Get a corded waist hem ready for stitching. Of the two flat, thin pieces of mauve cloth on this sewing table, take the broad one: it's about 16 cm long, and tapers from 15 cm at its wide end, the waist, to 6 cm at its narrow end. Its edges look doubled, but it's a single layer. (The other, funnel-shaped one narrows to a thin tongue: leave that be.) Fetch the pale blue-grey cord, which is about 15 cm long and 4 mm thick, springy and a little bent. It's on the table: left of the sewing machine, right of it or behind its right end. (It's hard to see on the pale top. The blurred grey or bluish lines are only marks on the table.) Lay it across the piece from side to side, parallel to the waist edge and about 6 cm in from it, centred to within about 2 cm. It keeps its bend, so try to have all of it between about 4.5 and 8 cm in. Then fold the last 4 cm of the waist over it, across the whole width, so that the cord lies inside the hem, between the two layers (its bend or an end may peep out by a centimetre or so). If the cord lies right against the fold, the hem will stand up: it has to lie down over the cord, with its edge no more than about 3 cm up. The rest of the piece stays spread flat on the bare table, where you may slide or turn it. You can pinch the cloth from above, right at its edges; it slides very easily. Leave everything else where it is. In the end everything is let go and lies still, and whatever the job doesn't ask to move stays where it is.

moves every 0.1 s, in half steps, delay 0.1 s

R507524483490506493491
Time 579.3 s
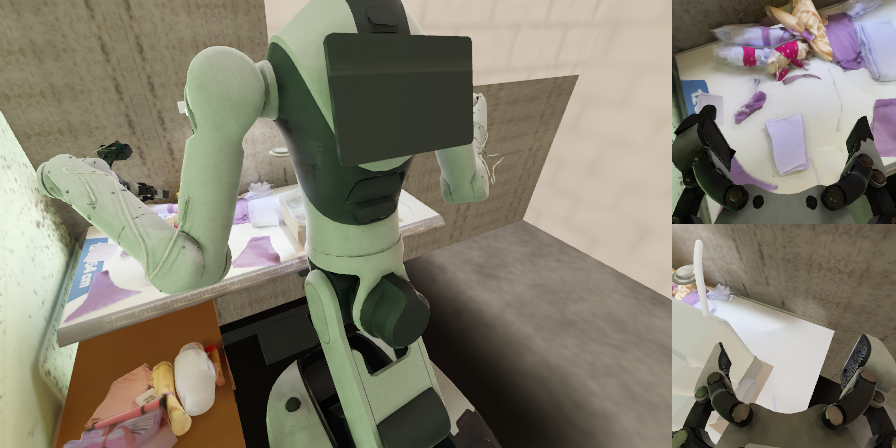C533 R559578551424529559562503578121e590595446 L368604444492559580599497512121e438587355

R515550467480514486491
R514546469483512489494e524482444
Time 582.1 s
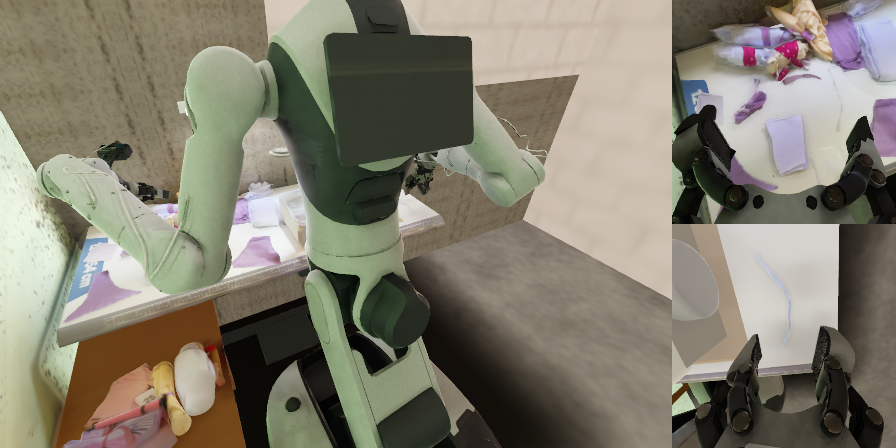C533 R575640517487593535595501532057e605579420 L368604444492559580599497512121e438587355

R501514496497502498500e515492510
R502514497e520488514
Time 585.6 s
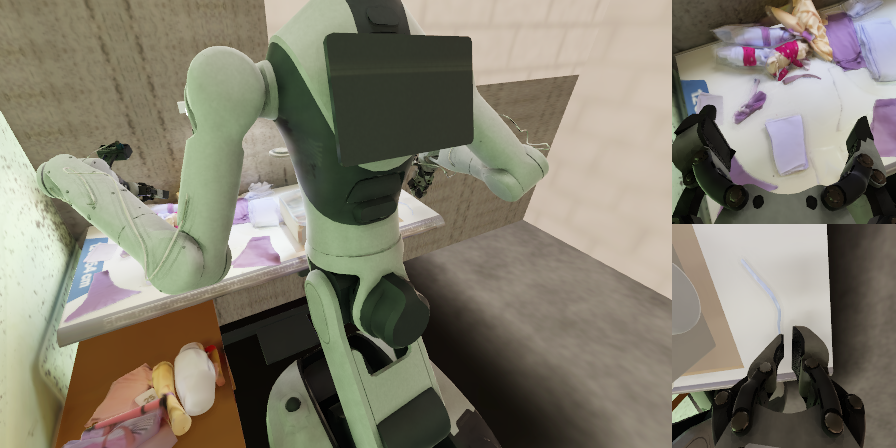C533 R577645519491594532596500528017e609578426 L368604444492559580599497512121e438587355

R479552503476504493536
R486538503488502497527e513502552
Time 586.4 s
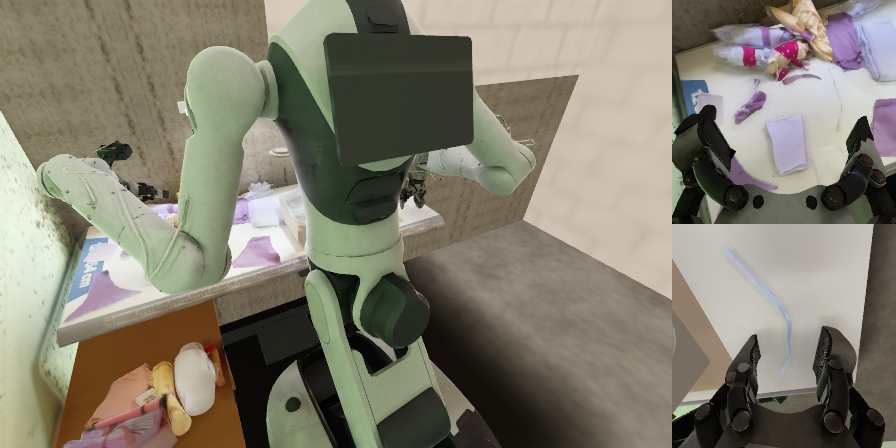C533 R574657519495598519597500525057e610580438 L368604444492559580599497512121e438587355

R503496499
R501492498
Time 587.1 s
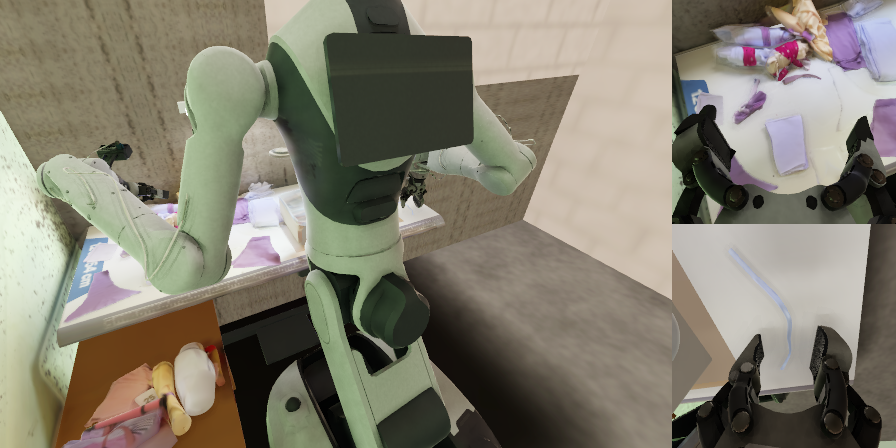C533 R574656519495598519597500525053e610580438 L368604444492559580599497512121e438587355

R500498507482502495500
R500498510482500495500e524478575
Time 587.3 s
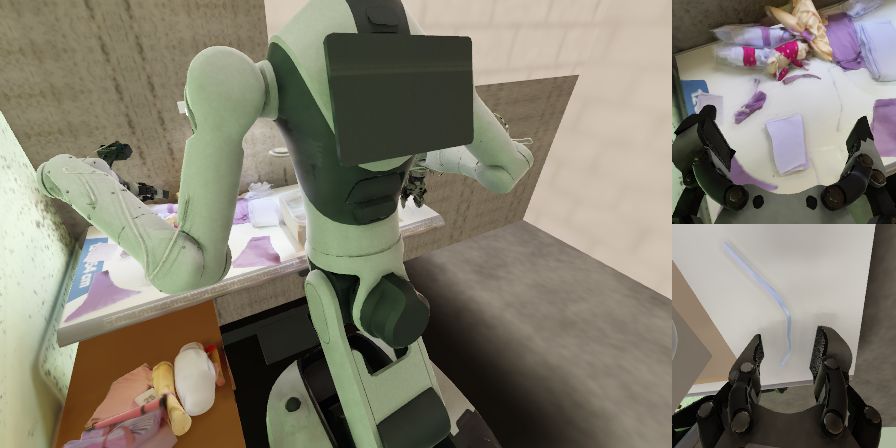C533 R574656518497599511597500524053e611580443 L368604444492559580599497512121e438587355

R499500509489500498488e532466560
R509502511498498496488
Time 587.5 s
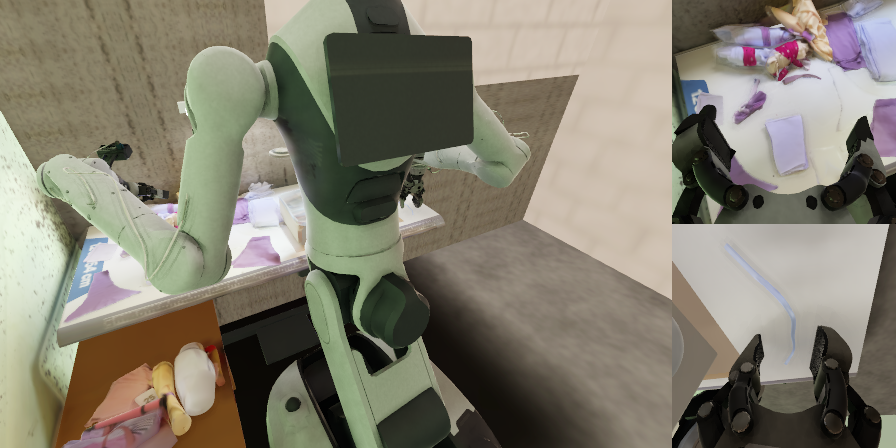C533 R573656518497600505597502523053e612580448 L368604444492559580599497512121e438587355

R503504502501498498460
R501502503500500500460e507492505
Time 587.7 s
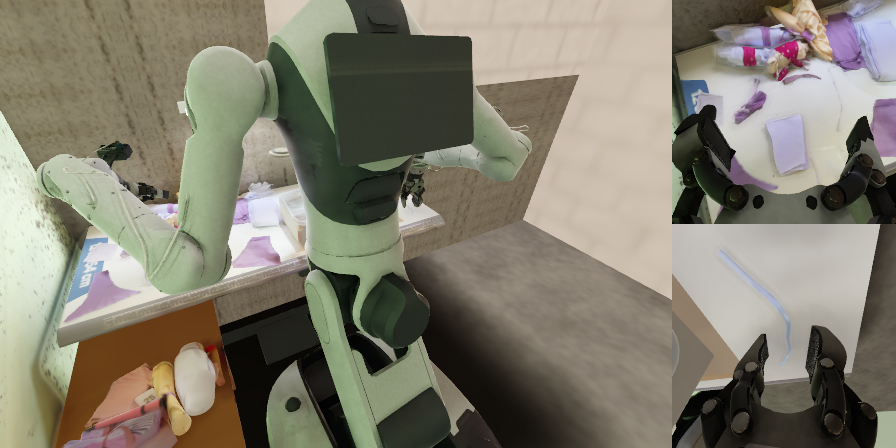C533 R574656519499600504597500524036e614577451 L368604444492559580599497512121e438587355

R500500500500500500471e505492506
R502498501501500498491
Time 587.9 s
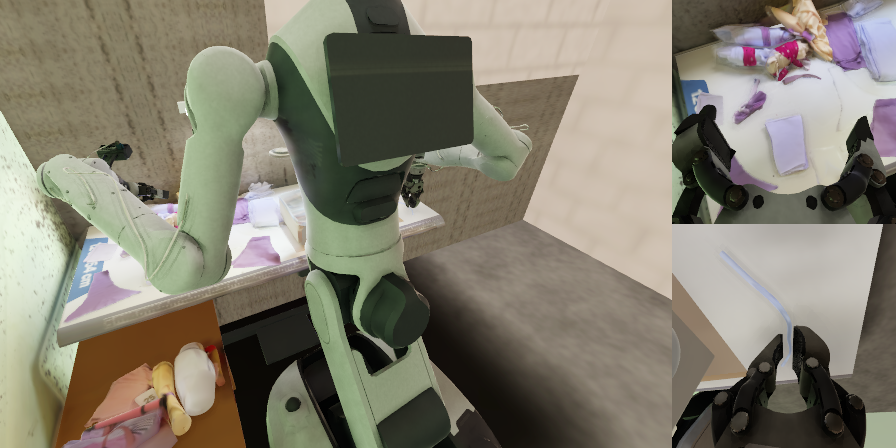C533 R574656519499600504597501524010e615577452 L368604444492559580599497512121e438587355

hold
hold
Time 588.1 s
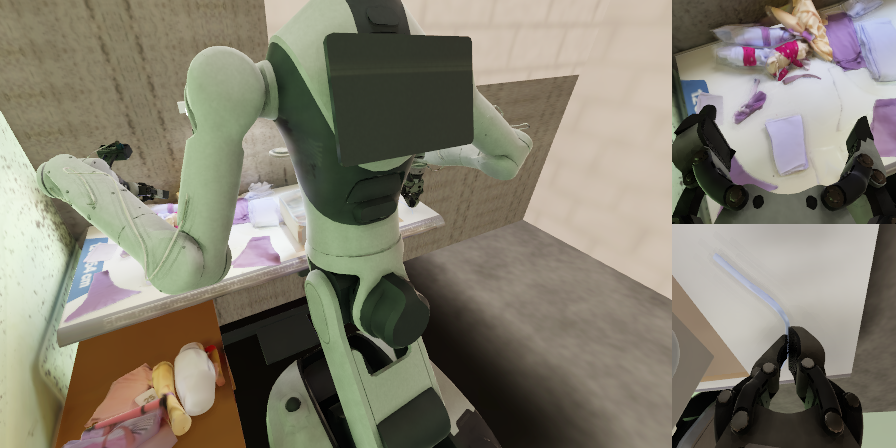C533 R574656519499600504597500523000e615576452 L368604444492559580599497512121e438587355

hold
hold
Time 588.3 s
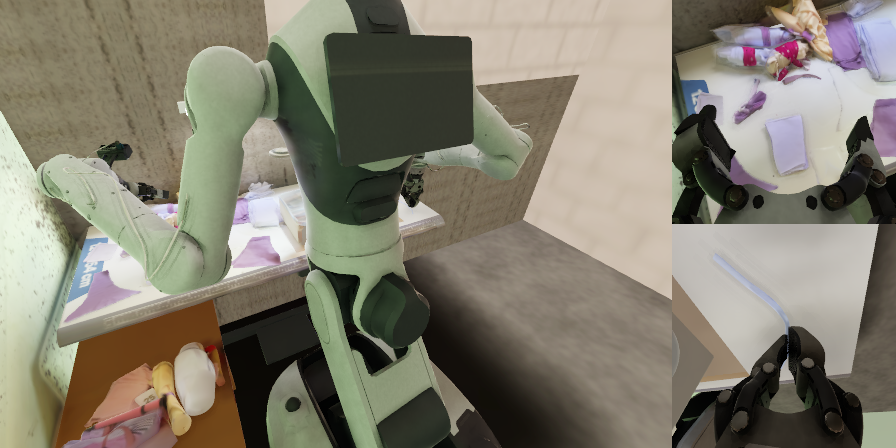C533 R574656519499600504597500524000e615576452 L368604444492559580599497512121e438587355

hold
hold
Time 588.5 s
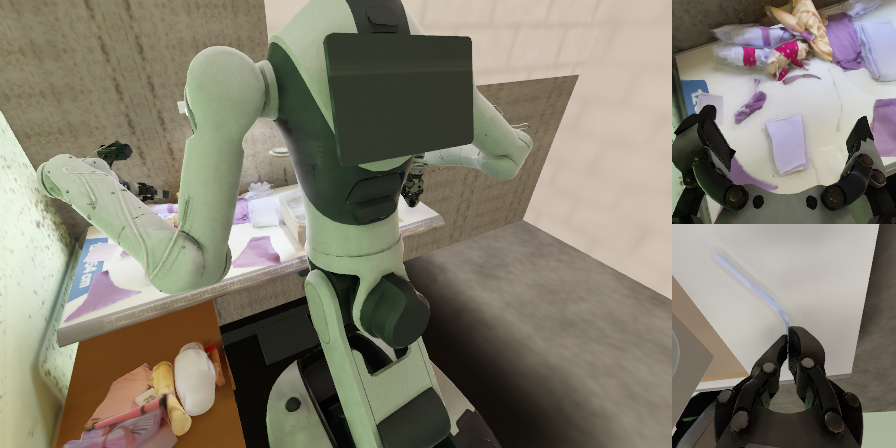C533 R574656519499600504597500524000e615576452 L368604444492559580599497512121e438587355

hold
hold
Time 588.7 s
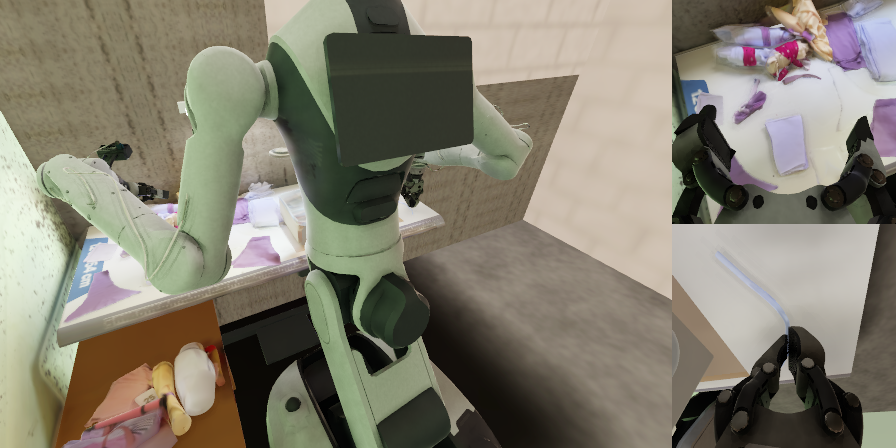C533 R574656519499600504597500524000e615576452 L368604444492559580599497512121e438587355

hold
R502500501500500500518
R500500500500500500518
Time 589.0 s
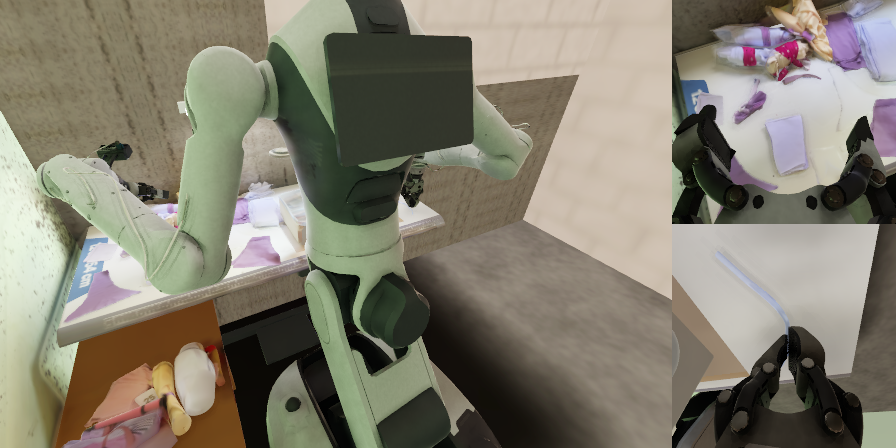C533 R574656519499600504597500524000e615576452 L368604444492559580599497512121e438587355

R500500500500500500514
hold
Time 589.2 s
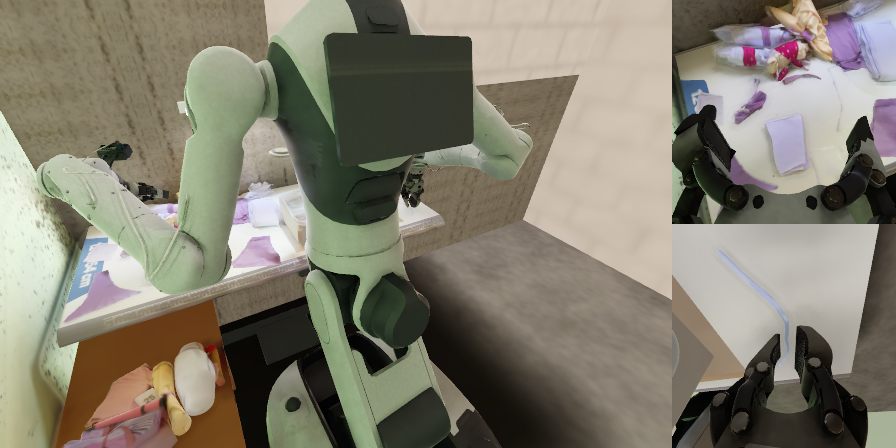C533 R574656519499600504597500524015e615576452 L368604444492559580599497512121e438587355

hold
hold
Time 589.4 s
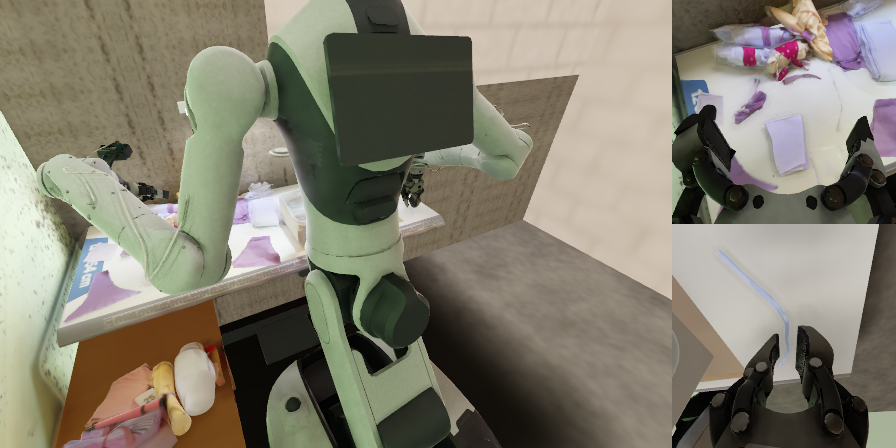C533 R574656519499600504597500524017e615576452 L368604444492559580599497512121e438587355

hold
R500502500
R500504500
R500506500e515480517
R500504500e520472521
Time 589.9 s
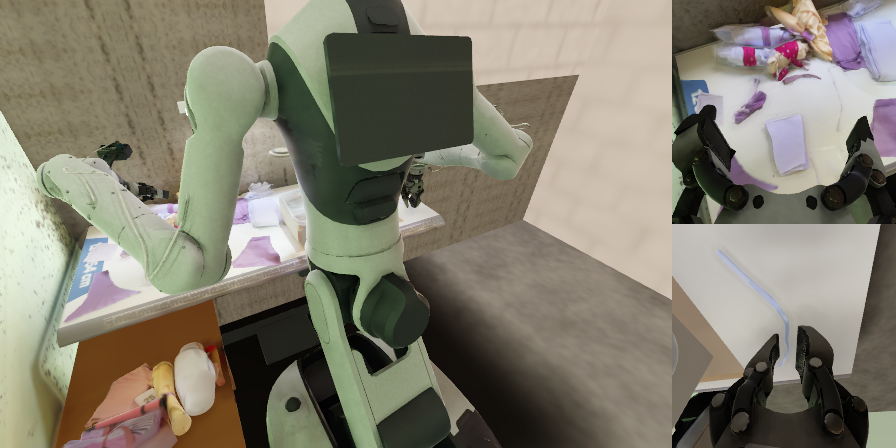C533 R574656519499600504597500524017e615576452 L368604444492559580599497512121e438587355

R507502500
R504504501
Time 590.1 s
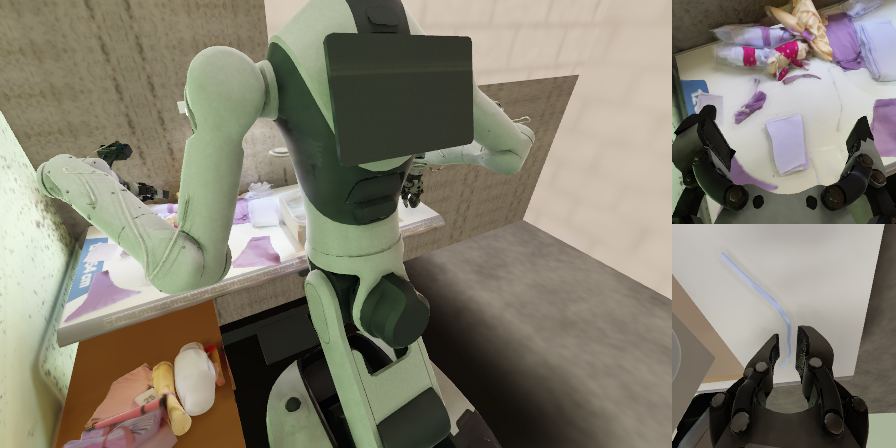C533 R574657519499600504597500524017e617573454 L368604444492559580599497512121e438587355

R503504499
R503504499e507488507
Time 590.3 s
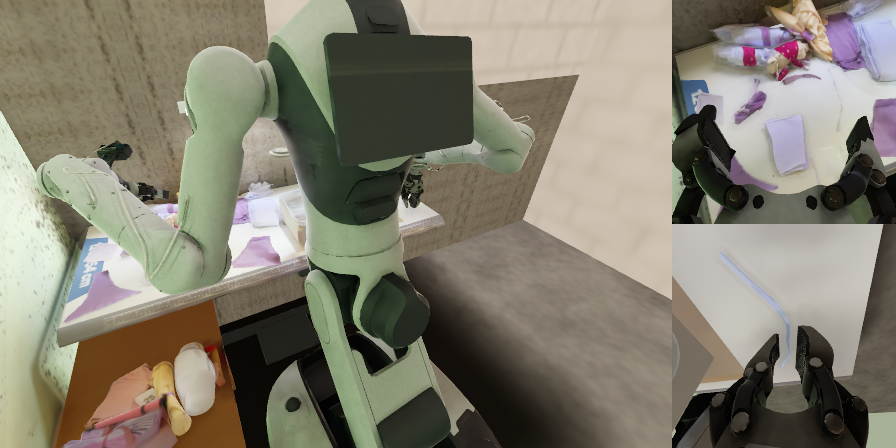C533 R574657519499600504597500524017e618572455 L368604444492559580599497512121e438587355

R503504499e507488507
R504504498
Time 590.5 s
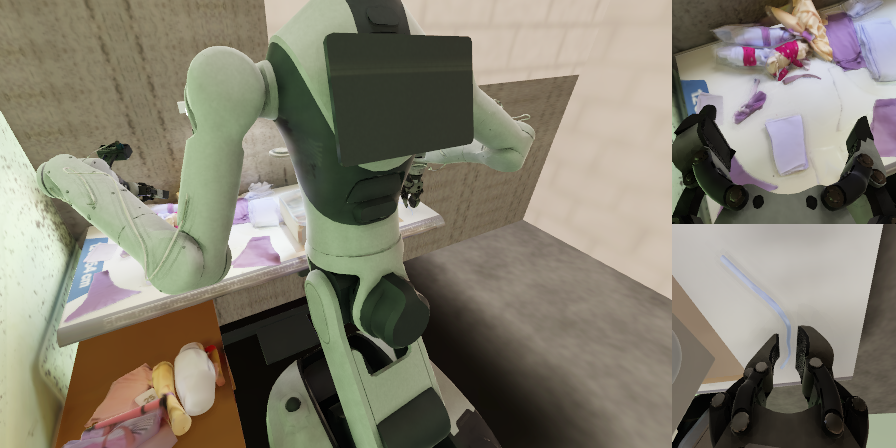C533 R573657519499600505597500524017e618572456 L368604444492559580599497512121e438587355

R502504497
R502502497
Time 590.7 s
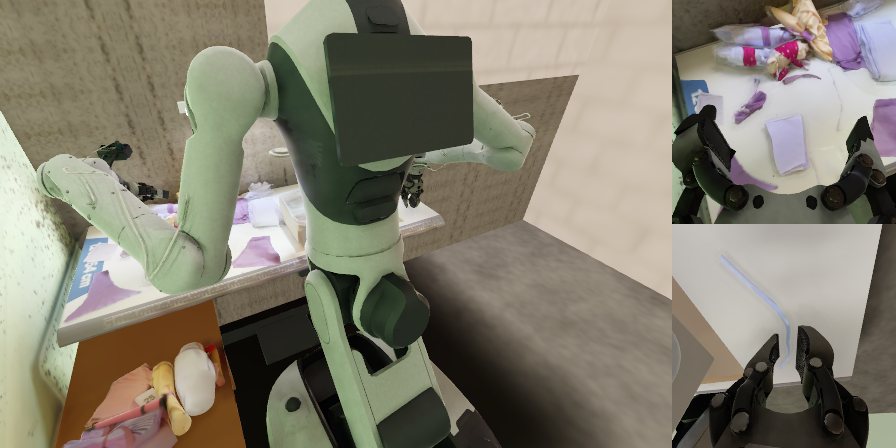C533 R574657520499600505597500524018e618571456 L368604444492559580599497512121e438587355

R502502497
R502502497
R502502497
R502504497
R502504497
R502502497
R502502497
R502502497500500500494
R502500497500500500494
R501500498499500502484
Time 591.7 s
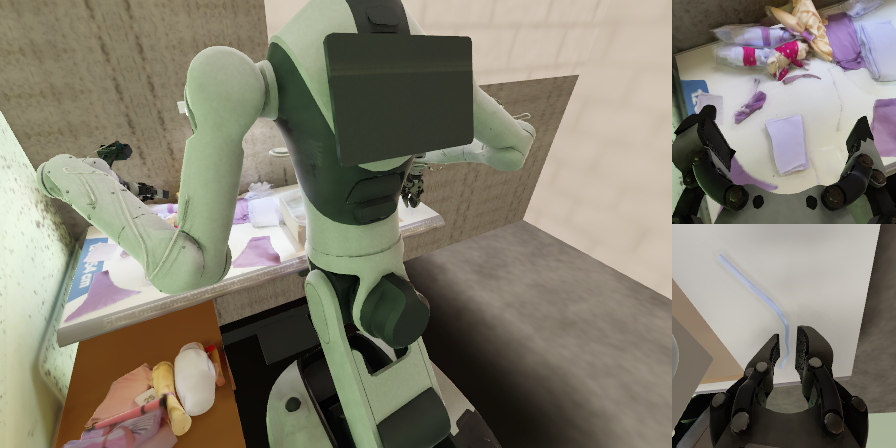C533 R574657519499600505597500524015e618571456 L368604444492559580599497512121e438587355

R501500498499500502487e508488510
Re508488510
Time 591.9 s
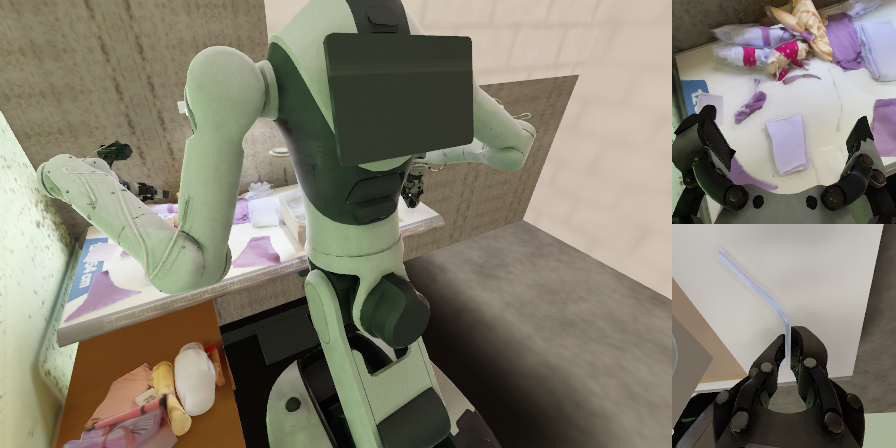C533 R574657519499600504597500524005e618571456 L368604444492559580599497512121e438587355

hold
hold
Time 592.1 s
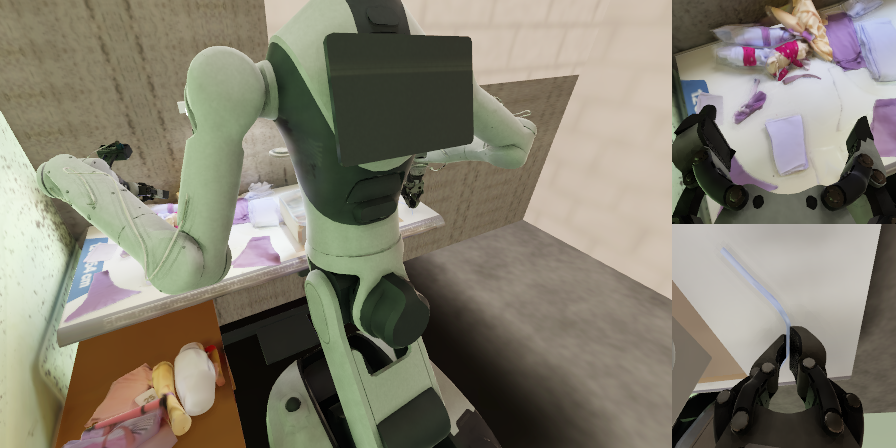C533 R574657519499600504597500524002e619570456 L368604444492559580599497512121e438587355

hold
hold
hold
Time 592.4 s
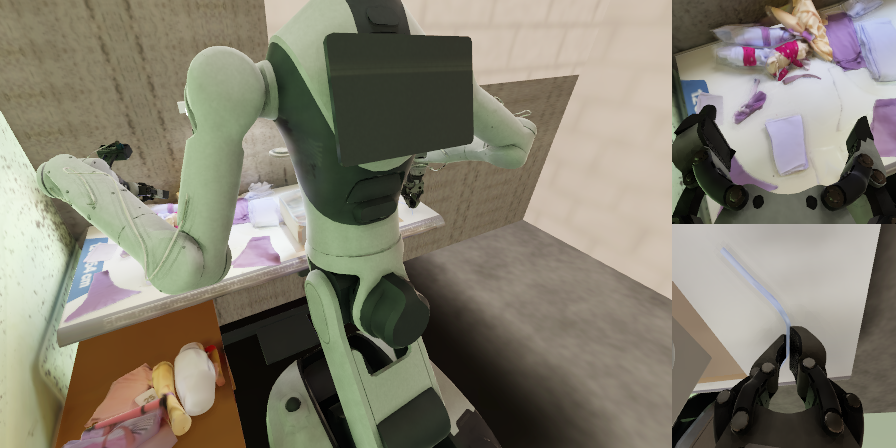C533 R574657519499600504597500524002e619570456 L368604444492559580599497512121e438587355

hold
hold
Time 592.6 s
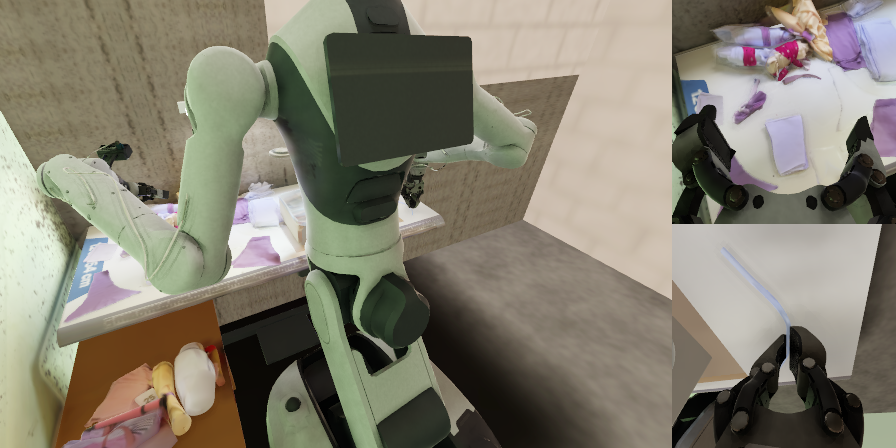C533 R574657519499600504597500524002e619570456 L368604444492559580599497512121e438587355

R499480502
R499460502
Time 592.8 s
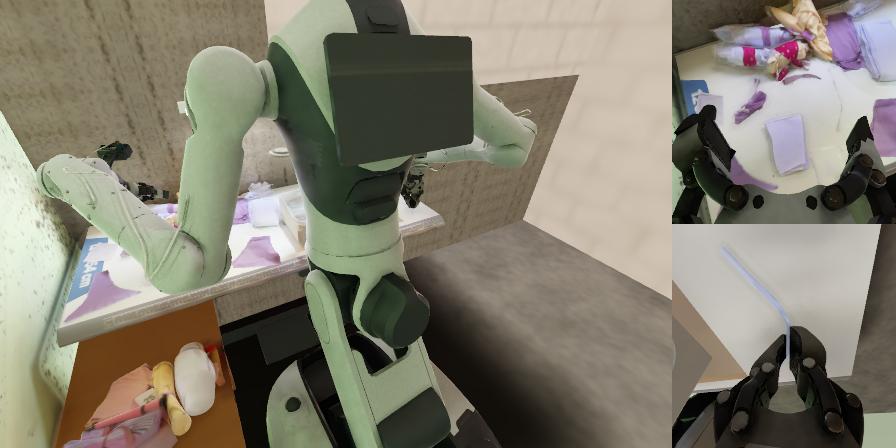C533 R574656519499600504597500524002e619569457 L368604444492559580599497512121e438587355

R505434506513500502498
R509418508524500504498e532452454
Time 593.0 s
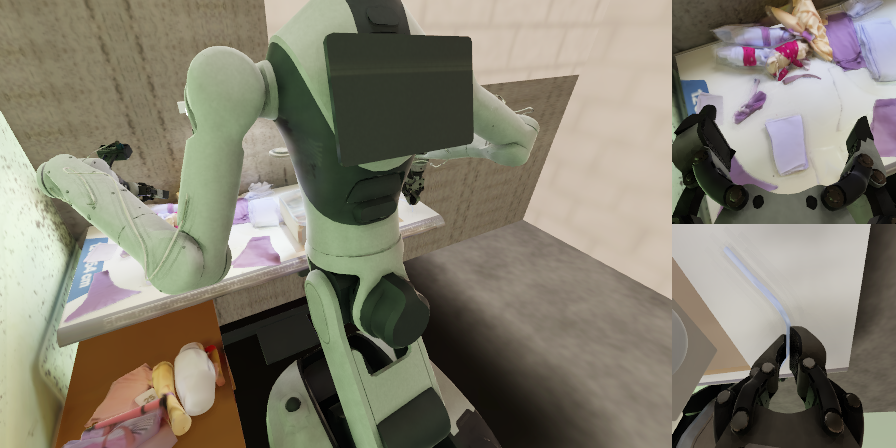C533 R574653519498600504597501524002e620568457 L368604444492559580599497512121e438587355

R509450501515500503498e523464470
R506486495
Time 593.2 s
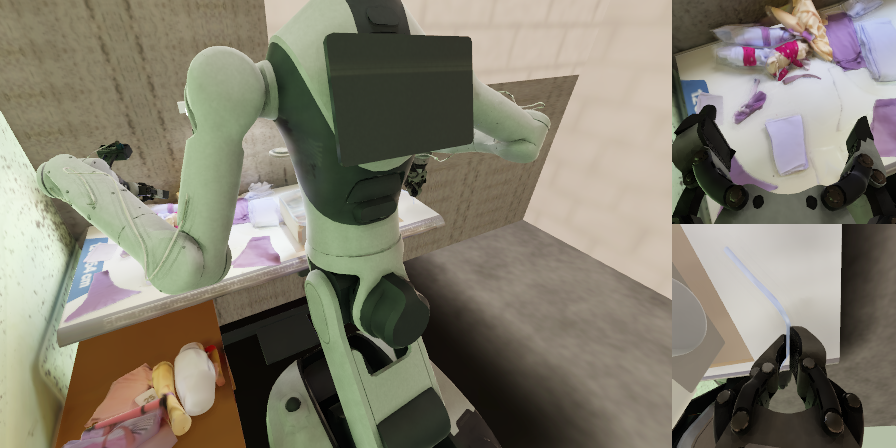C533 R574645521496599513597500523002e623564452 L368604444492559580599497512121e438587355

hold
hold
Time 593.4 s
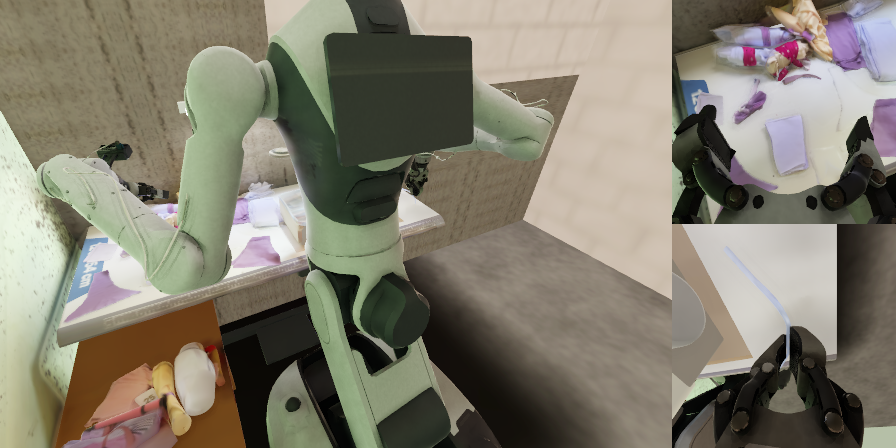C533 R575643520497599514597500524002e624562451 L368604444492559580599497512121e438587355

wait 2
R494470498502494504498
R488440497504490508498
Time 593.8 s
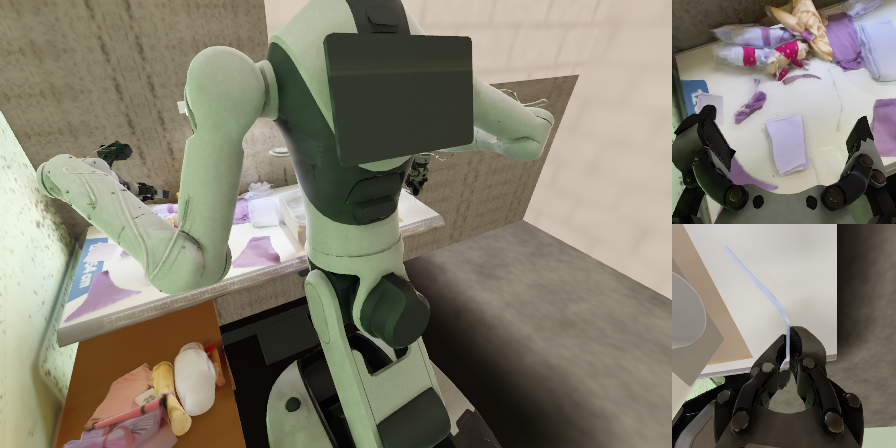C533 R575643520497599514597500524002e624562451 L368604444492559580599497512121e438587355

R486428495506488509498 Le491484477
R493456495504492505499e512472489 Le489478470
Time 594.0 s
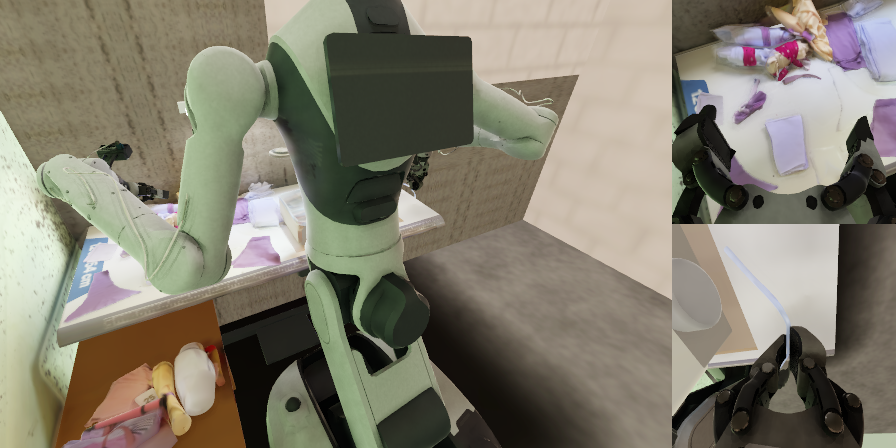C533 R574637520493599516596502528002e625561449 L368604444492559580599497512121e438587355

R493456495504494505498e513470492 L502506497
R492442494504490505498
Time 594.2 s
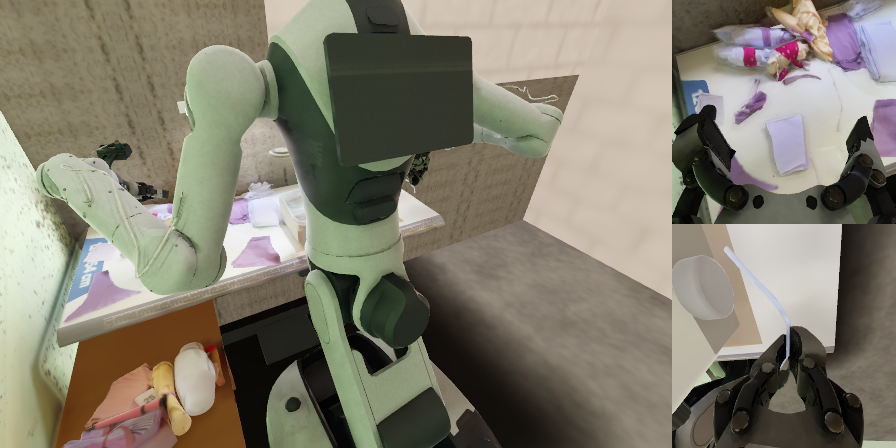C533 R572631519489598517595505531002e626558447 L368604444492559580599497512121e437585352

R486428495506488509499
R492454497504492505498 Le485474468
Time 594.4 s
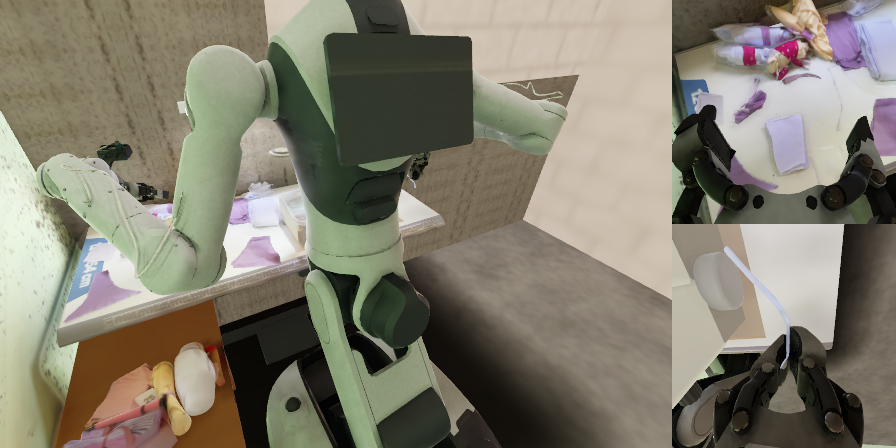C533 R571624519486597518593506536002e627557446 L368604444493559580599497512121e436585351

R494456498504494505498e510470492 Le483470464
R489442495504490508498e513464492 L502504497
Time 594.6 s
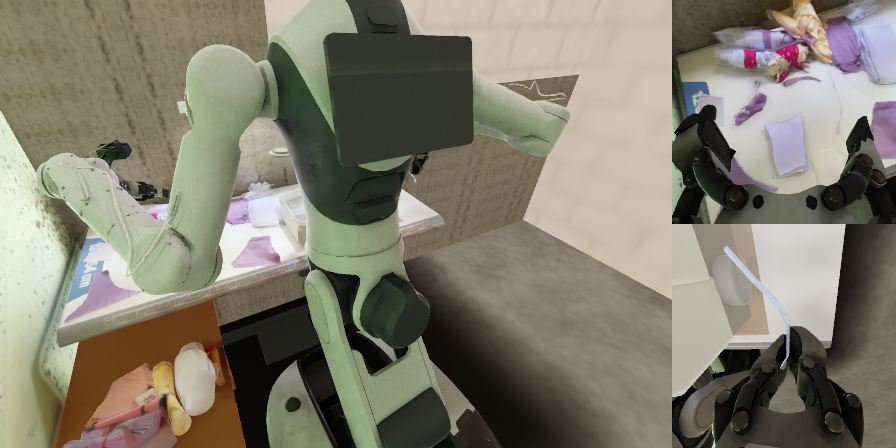C533 R570619519483597519592508538002e627556444 L368604445492559581599497512121e436583350

R491430496507486507499
R495454497505492503499
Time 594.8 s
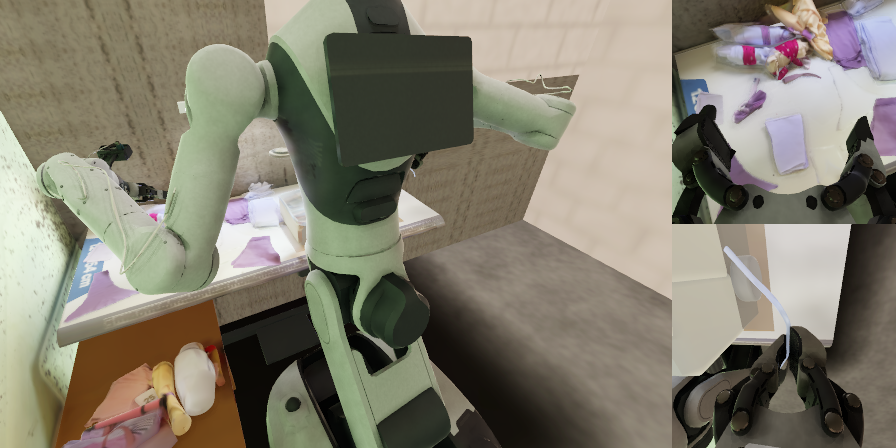C533 R569614518480596520591510541002e628553443 L368604444493560580599497512121e435582348

R492454497504494505498e506478495 Le486476474
R485440494503490507498e508474498 Le486472471
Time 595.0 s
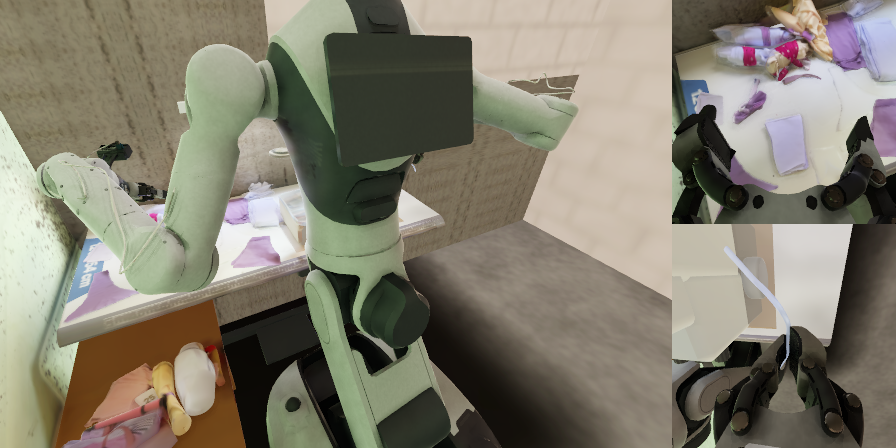C533 R567608518477595521589512545002e628552442 L368604445492559580599497512121e435581348

R485430497507486505498 L502504497
R491456499505490503498
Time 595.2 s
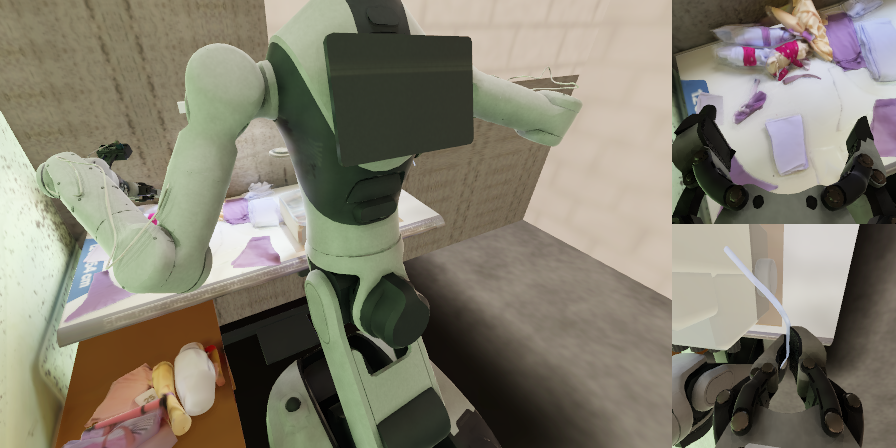C533 R566601517474594520586513549002e629550442 L368604444492559580599497512121e434579345

R485456497504492505499
R475444490503488507498e504490512 Le487478479
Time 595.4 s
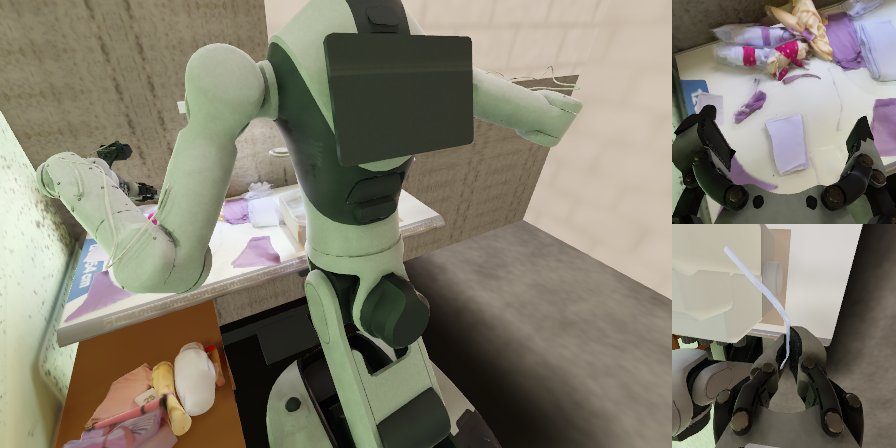C533 R564597516472594521584514552002e629550442 L368604444493559580599497512121e433579345

R468434493505484506498e504490519 Le486476478
R483460496504490501499
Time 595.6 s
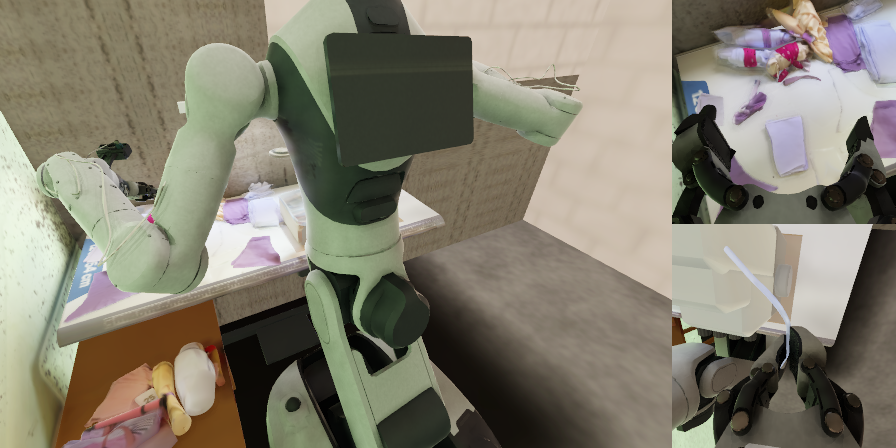C533 R561591515468593520581516556002e629549443 L368604444492559580599497512121e433577344

R474464492503488499499
R458456484501484503499
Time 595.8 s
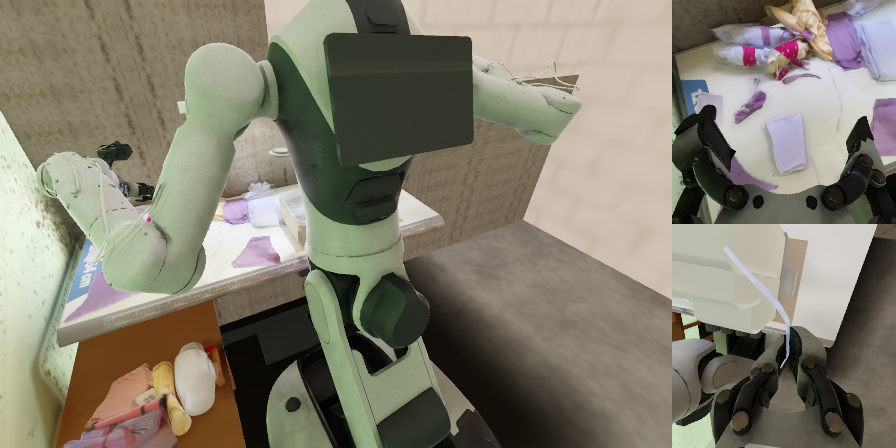C533 R559587514467592520579516559002e629549445 L368604444492559580599497512121e432577343

R451446483502480504498 Le488480485
R471466493502488501499 Le487478484
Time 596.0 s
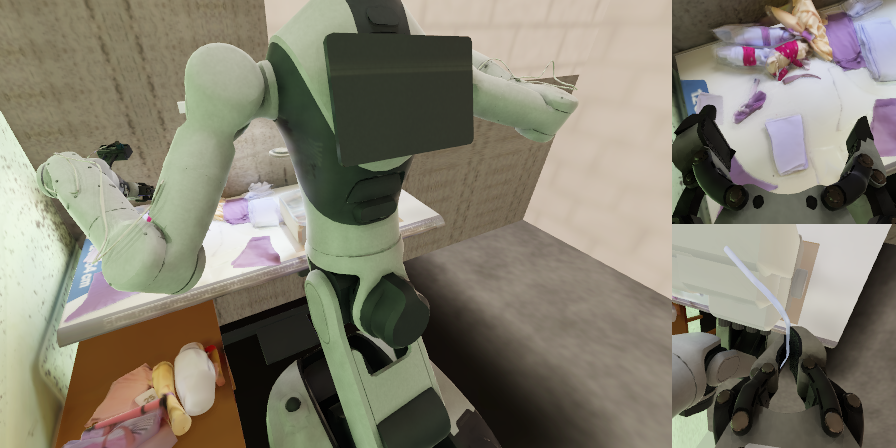C533 R554582512464592517575517564002e629548449 L368604444492559580599497512121e432576343

R465478488499488497498
R447478478498484496499
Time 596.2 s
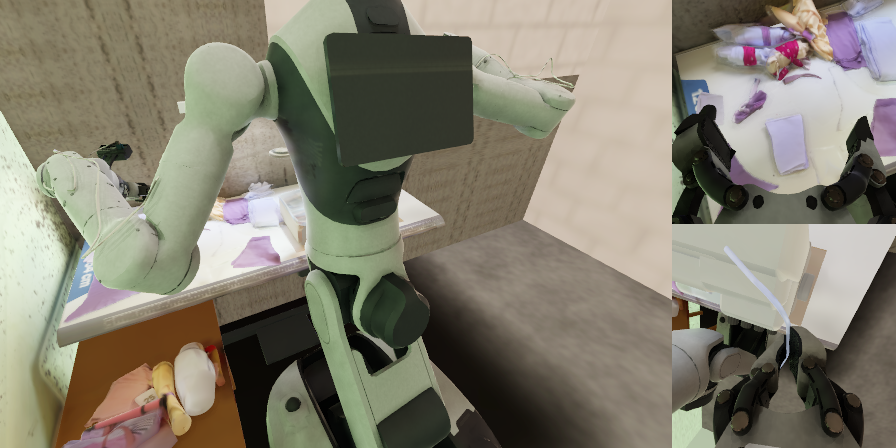C533 R551579511463592516572518567002e630546454 L368604444492559580599497512121e431574341

R438476477496478495498
R463486487498486496498
